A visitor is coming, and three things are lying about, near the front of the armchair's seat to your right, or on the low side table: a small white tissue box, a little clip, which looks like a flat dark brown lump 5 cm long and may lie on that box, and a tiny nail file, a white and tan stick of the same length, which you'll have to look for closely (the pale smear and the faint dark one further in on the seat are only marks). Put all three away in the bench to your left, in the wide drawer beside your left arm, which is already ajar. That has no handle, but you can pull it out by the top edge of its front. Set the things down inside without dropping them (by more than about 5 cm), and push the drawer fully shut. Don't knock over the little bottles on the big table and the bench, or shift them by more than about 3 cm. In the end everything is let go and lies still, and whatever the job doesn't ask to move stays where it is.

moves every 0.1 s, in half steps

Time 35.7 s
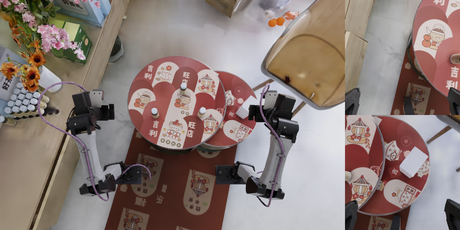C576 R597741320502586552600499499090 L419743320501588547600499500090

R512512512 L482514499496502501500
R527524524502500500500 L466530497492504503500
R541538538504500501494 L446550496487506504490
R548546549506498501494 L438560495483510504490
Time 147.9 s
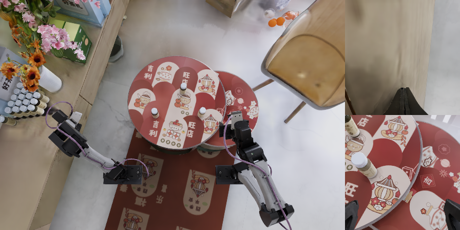C576 R568769311488571570599499517088 L342834313461592509588540475000

L480484511507498511500
L480484511507498509500
L480484511507498509500
L480484511507498509500
L480484511507498509500
L482484512507498509500
L482484512507498509500
L480484511507498509500
L482484512505498509500
L480484511507498509500
L499478506507498509500
L518470502507498509500
L545448494507500505514
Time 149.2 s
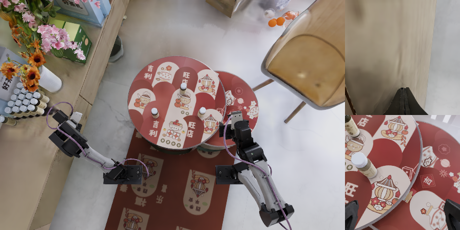C576 R568769311488571570599499517088 L342833313458590511587543476001

L572426488505500497510
L592404479505502478536
L605400472503504462527
L616410462499506447540
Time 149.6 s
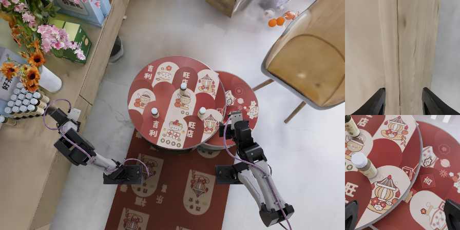C576 R568769311488571570599499517088 L346813315455587520585549479043

L623414455496506439528
L637444446490508430534
L645468442484510427519
L635506442481508435517
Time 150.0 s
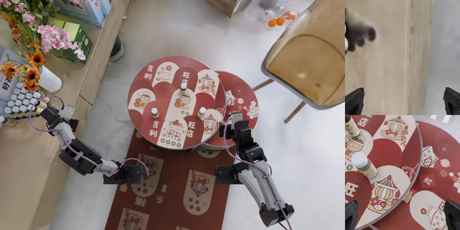C576 R568769311488571570599499517088 L350795315465590527589541480083

L625518445480508441508
L614518449481506445505
L599516455482504453500
L588514460485504460500
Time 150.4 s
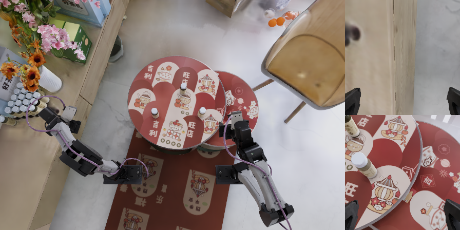C576 R568769311488571570599499517088 L355794313474593526592532478088

L584520461485504464500
L582522463485504464500
L580522463487504466500
L578522464487504466500
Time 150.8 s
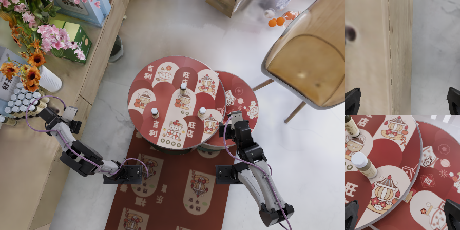C576 R568769311488571570599499517088 L357794313477594526593529477088

L571522466486502470500
L564524464486502472500
L555526465483500475500
L545522468485500480500
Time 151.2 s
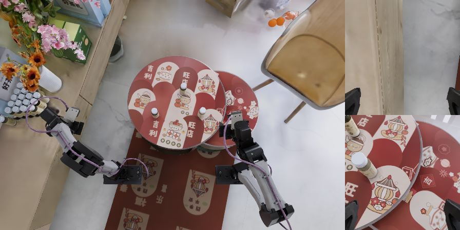C576 R568769311488571570599499517088 L361795311484596525594522476088

L534516474488500486500
L523512481491500491500
L514506488495500493500
L505502495
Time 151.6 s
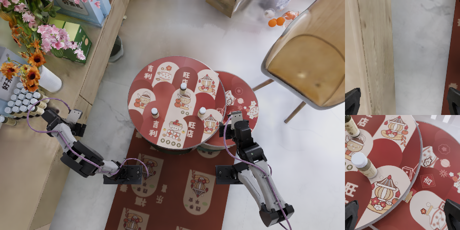C576 R568769311488571570599499517089 L365797308489597521596516475088

hold
L498498502
L495498503
L495498503
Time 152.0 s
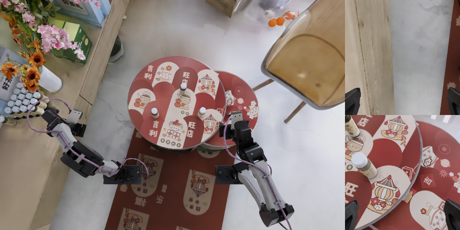C576 R568769311488571570599499517089 L365797308490597520596515475088

L495498503
L495498503
L495498503
L495498503
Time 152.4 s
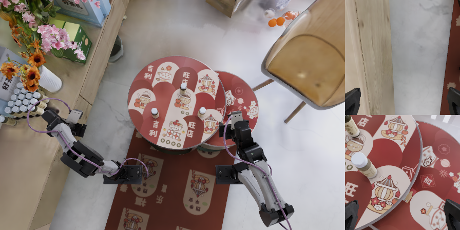C576 R568769311488571570599499517089 L365797308490597520596515475088

L495498503
L495498503
L497498504
L497498504
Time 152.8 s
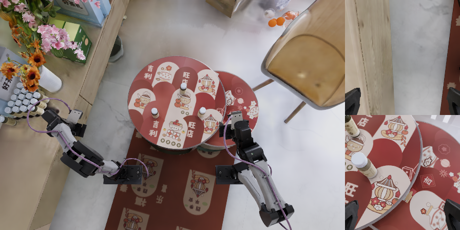C576 R568769311488571570599499517089 L365797308490597520596515475088

L498498502
hold
hold
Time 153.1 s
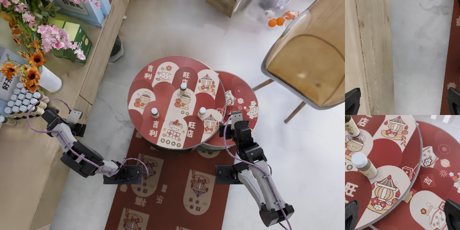C576 R568769311488571570599499517089 L365797308490597520596515475088

done
